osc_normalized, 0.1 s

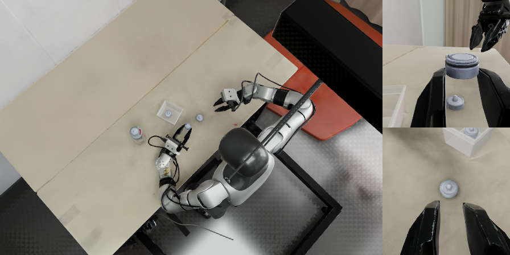R 250 -137 91, 39 75 -53, 88 -48 -3, 19. L 265 13 92, 22 -95 20, -97 -23 1, 25. Camera -24 255 1392, 21 -19 -96, -67 -74 0

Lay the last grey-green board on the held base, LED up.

[-0.005, -0.086, -0.027, -0.008, 0.003, -0.026, 0.57, 0.000, 0.000, 0.000, 0.000, 0.000, 0.000, 1.00]
